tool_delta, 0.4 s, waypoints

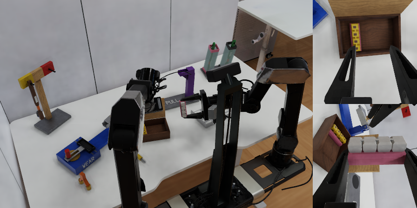R 95 766 882, -99 11 -9, -13 -93 35, 64. L -44 780 877, 1 84 54, 99 -10 13, 44. Camera 922, -1 65 76, 100 1 0

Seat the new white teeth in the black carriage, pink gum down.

R489507507502498530489 L515520452489503500501
